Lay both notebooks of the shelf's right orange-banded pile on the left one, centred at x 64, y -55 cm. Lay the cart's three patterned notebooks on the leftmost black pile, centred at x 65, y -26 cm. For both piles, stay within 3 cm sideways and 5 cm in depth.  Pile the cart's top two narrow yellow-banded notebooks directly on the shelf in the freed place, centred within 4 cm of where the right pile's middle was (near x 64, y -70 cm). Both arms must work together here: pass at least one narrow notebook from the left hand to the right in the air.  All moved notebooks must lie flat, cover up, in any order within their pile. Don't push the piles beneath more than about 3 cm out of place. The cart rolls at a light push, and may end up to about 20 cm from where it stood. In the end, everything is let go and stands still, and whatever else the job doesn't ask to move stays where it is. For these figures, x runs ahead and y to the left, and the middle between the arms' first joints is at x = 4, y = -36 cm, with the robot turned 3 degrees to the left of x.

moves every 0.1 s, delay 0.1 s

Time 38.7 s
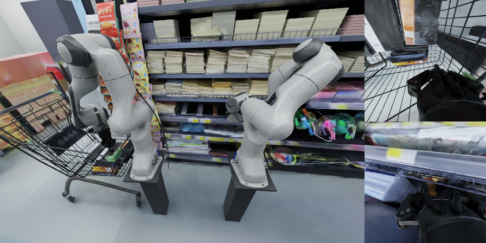C536 R613670500538567564408528526075e648542400 L367676407519592465593472476001e407515402

R496506499
R496506498
R496506498
R496506498
R496506498
R496506498
R496506498
R496506498
R496506498
R497505498
R498503498
R500503498
R501503498
R501503498
R501503498
R501503498
R501503498
R501503498
R501503498
R501503498
R501503498
R501503498
R501503498
R501503498
R501503498
R501503498
R503502499499499501500
R505501500499498501500
R508501500499497501500
R510501501500496501500
R512501501501495500500
R514501501501495500500
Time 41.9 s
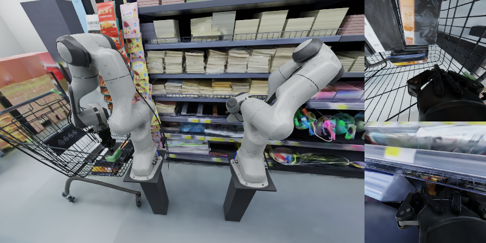C536 R613670501537567565407528524075e648542400 L367676407519592465593472476001e407515402

R514501500501497500500
R514502500
R513502500501499500500
R512502500502499500500
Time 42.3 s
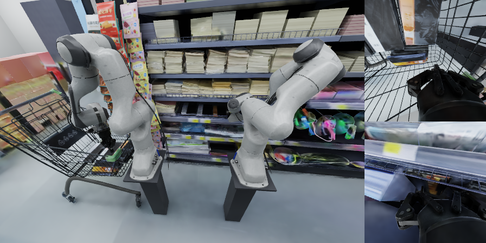C536 R614669502536565567407528523075e649543399 L367676407519592465593472476001e407515402

R512502500503500500500
R513502501e502500497
R513502501502501500500e501500498
R514502501503501499500
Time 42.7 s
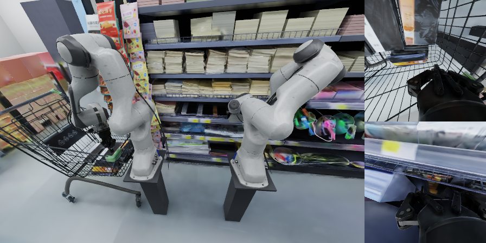C536 R615669503535563569406527523075e649543399 L367676407519592465593472476001e407515402

R513502501
R513502501
R512502500
R512502500
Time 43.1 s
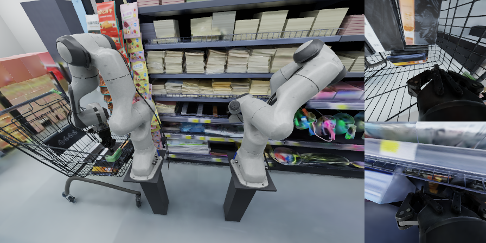C536 R615669503535562570406526524075e649543399 L367676407519592465593472476001e407515402

R512502500
R512502500
R512502500
R512502500
R512502500
R512502500
R512502500
R512502500
R512502500
R510501499
R507499499
R505497499
R503496498499501498500
R505495499500501498500
R508495500e493491500
R509495502502501497500e492491501
R510495503503501497500
R511495504503501497500
R511495505504501497500
R512495506504501497500
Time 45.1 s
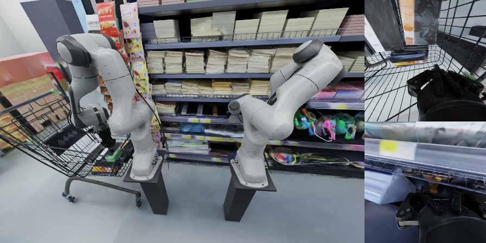C536 R615669504536561571407525525075e649543400 L367676407519592465593472476001e407515402

R512495507504501496500e490491506
R512496505503500497500e490491505
R511496504503500497500
R511496502502500497500
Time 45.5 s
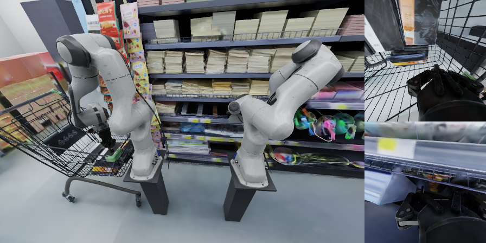C536 R616669505536559572407525526075e648543401 L367676407519592465593472476001e407515402

R510496501501500497500
R510496501501500497500
R510496501501500497500
R510496501501500497500
R510496501501500497500
R510496501501500497500
R510496501501500497500
R510496501501500497500
R510496501501500497500
R510496501501500497500
R506497500501501498500
R503497500500501499500
R499497499500502500500
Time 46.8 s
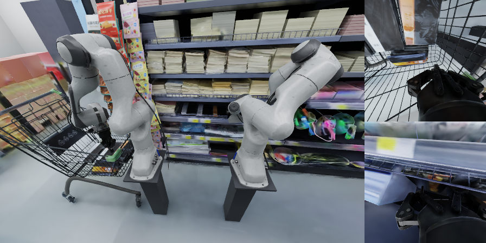C536 R616669505537559572407525527075e648543401 L367676407519592465593472476001e407515402

R495497498499502501500
R495497498
R494498495498502502495e488487503
R493498493496502504495e488486500
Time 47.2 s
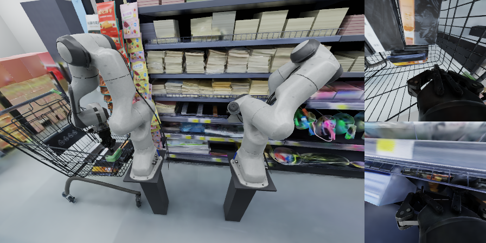C536 R615669505537560571407523529072e647543402 L367676407519592465593472476001e407515402

R494498492496501504500
R495498490495501504500
R494498488495500505500
R494497487495500505500
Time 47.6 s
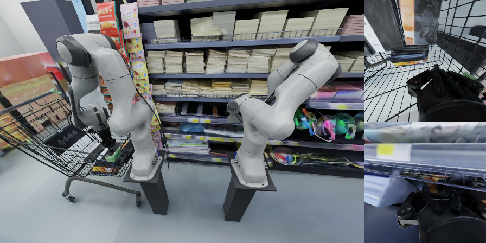C536 R615670504537562569407521531070e647542402 L367676407519592465593472476001e407515402

R494496488495499504500
R495495489496499503500
R497494491497498502500
R498494492498498501500
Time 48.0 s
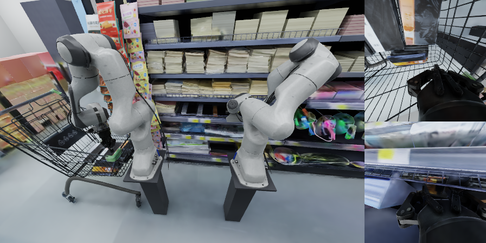C536 R614670503536565567407519532070e646541402 L367676407519592465593472476001e407515402

R498494492
R498494492
R500493493
R502492495
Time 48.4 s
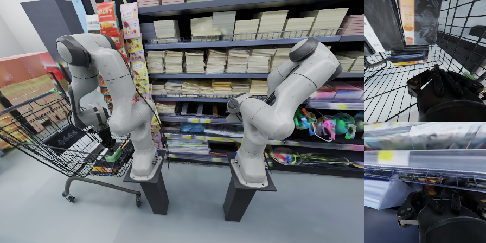C536 R613671502534566566406518530070e645540402 L367676407519592465593472476001e407515402

R502493498
R501495500
R500498501
hold
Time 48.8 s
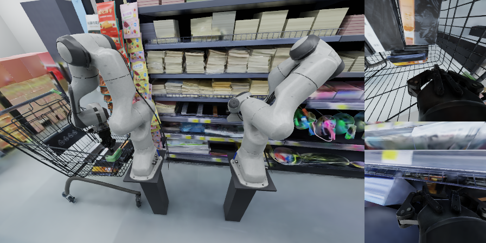C536 R614669501535566567407519530070e644538400 L367676407519592465593472476001e407515402

hold
R500501501
R500502501
R500502501
R500501501
R500501501
R500501501
R500501501
R501503501
R503505501
R505505501
R506505501
R507504501
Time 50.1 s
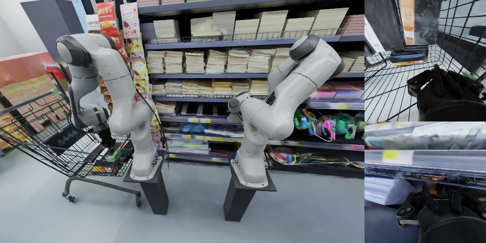C536 R614669501535566566407519530070e644538400 L367676407519592465593472476001e407515402

R506503502
R506503502
R506503502
R504503502
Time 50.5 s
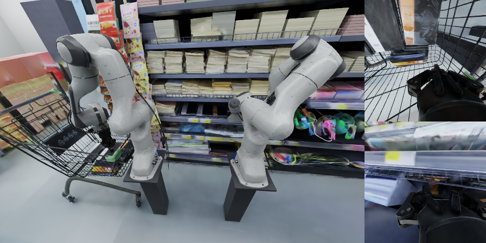C536 R616669500536566566407519531070e645538399 L367676407519592465593472476001e407515402

R503502503
R501500504501497499500
R500498504501496497500
R500496505501495495500e492494504
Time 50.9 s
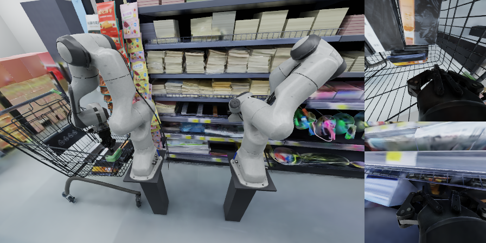C536 R616669500536566566407520530070e645538399 L367676407519592465593472476001e407515402

R499494505501495494500e490492505
R499492505502495492494
R498490505502495491494
R498489505503495490493
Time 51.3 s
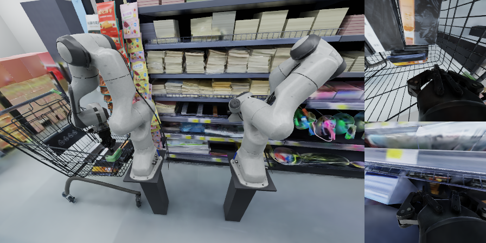C536 R615669501536566566407523527064e644537400 L367676407519592465593472476001e407515402

R500488504503495489500
R500487503503496489500
R500487502504496489500
R499486503504495488500
